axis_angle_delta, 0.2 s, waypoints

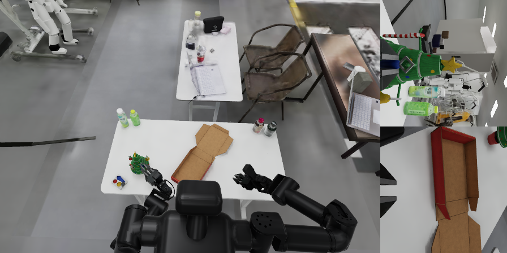R 343 -245 157, 41 58 -71, 82 -58 0, 15. L 396 308 144, 67 74 0, 74 -67 1, 12. Camera -103 28 1376, 55 1 -84, 3 -100 1

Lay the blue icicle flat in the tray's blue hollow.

right position: 0.0 0.0 0.0; gripper: 1.6
left position: 0.0 0.0 0.2; rotation: 0.71 0.70 0.05 0.1; gripper: 0.2
